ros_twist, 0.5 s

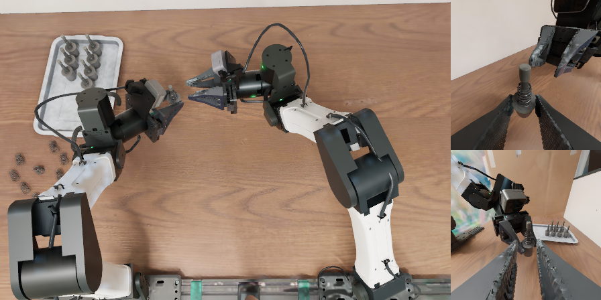R 406 111 187, -9 100 0, 100 9 0, 31. L 401 161 149, 62 -72 -32, -76 -65 0, 26. Camera 24 24 895, 33 3 -94, -1 -100 -3

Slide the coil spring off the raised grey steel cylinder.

right_twist: {linear: {x: 0.001, y: 0.000, z: 0.005}, angular: {x: 0.00, y: 0.00, z: 0.00}}
right_gripper: {position: 0.031}
left_twist: {linear: {x: -0.001, y: -0.002, z: 0.000}, angular: {x: 0.00, y: 0.00, z: 0.00}}
left_gripper: {position: 0.016}
